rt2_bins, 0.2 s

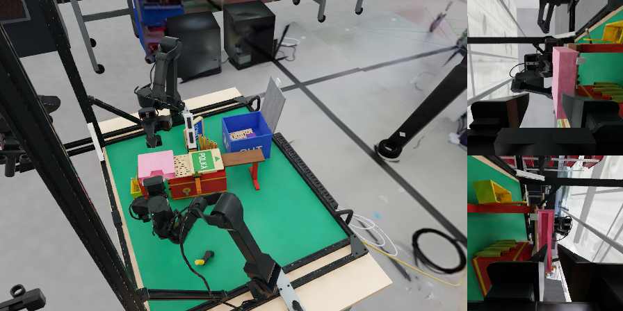R -207 -25 170, 17 99 3, -1 -2 100, 15. L -172 149 196, -18 -98 -2, 1 2 -100, 45. Camera -272 -810 1052, 29 64 -71, 91 -41 0

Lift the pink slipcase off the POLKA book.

0 129 143 130 125 130 119 202 128 128 128 128 128 128 111
